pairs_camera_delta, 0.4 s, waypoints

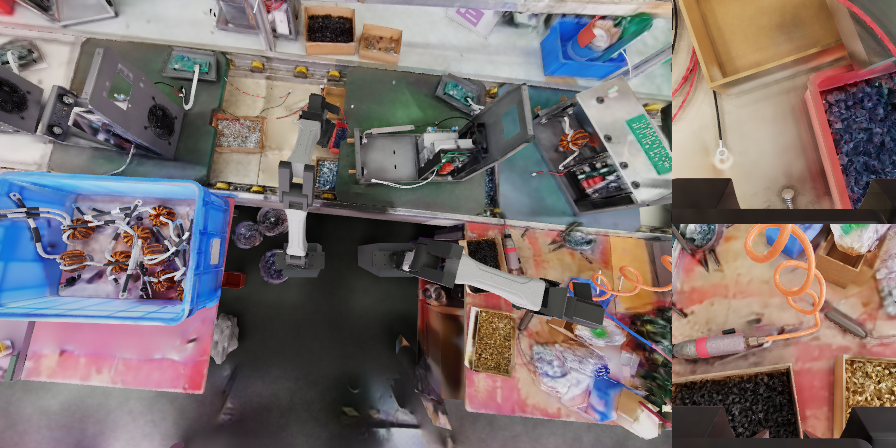R 561 214 680, 59 16 79, -4 99 -17, 30. L -60 -340 923, 20 -21 96, 89 44 -8, 33. Camera 898, 4 -12 -99

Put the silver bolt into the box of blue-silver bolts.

R: rotation rx=+0.1 ry=+0.0 rz=+0.0 grip=-1 | L: position x=+0 y=+4 z=+14 rotation rx=+0.2 ry=+0.2 rz=+0.0 grip=+2
